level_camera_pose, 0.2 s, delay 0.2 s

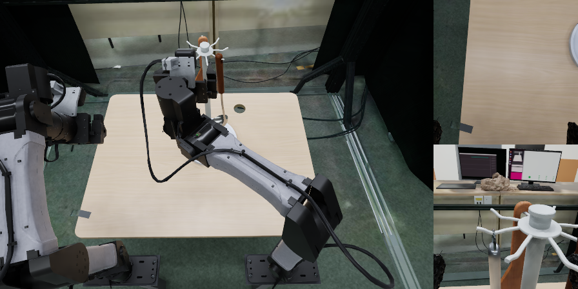R -68 454 506, 8 3 100, 100 -5 -8, 94. L -330 543 372, -2 88 48, 100 -1 4, 94. Camera 861, 0 85 53, 100 1 0
R483614376508503600600495492094 L417636343498588548600499504094

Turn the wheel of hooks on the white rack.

R476611377510501599599498490094
